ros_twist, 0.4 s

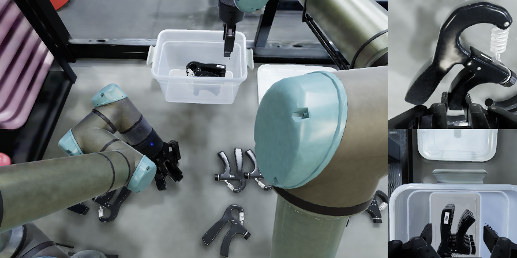R 691 -62 203, 0 0 -100, -100 2 0, 74. L 296 86 61, -36 -51 -78, 80 -60 3, 25. Camera 75 1 765, 47 5 -88, 5 -100 -2

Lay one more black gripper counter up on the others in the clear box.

right_twist: {linear: {x: 0.000, y: 0.000, z: 0.000}, angular: {x: 0.00, y: 0.00, z: 0.00}}
right_gripper: {position: 0.073}
left_twist: {linear: {x: 0.042, y: -0.040, z: 0.058}, angular: {x: -0.39, y: -0.39, z: -0.35}}
left_gripper: {position: 0.000}
